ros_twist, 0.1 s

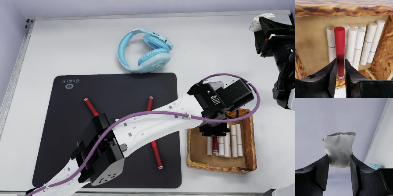R 507 -323 218, 100 2 -6, -6 0 -100, 37. L 230 -191 50, 20 -27 -94, -7 -96 26, 13. Camera 10 -17 737, 44 5 -89, 2 -100 -4

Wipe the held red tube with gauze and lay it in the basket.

right_twist: {linear: {x: 0.000, y: 0.000, z: 0.000}, angular: {x: 0.00, y: 0.00, z: 0.00}}
right_gripper: {position: 0.000}
left_twist: {linear: {x: 0.000, y: -0.004, z: 0.001}, angular: {x: -0.03, y: 0.01, z: 0.00}}
left_gripper: {position: 0.000}
